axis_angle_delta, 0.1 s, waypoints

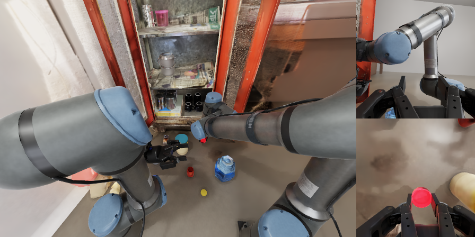R 458 -69 93, 1 10 -99, -27 96 10, 36. L 217 20 286, -3 -96 28, -100 5 6, 60. Camera -112 -9 744, 75 12 -65, 11 -99 -6

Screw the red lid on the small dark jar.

right position: -4.9 0.3 5.0; rotation: 0.25 -0.16 0.96 28.1; gripper: 0.0
left position: -0.6 -1.6 1.3; rotation: -0.93 -0.34 0.16 9.1; gripper: 6.0
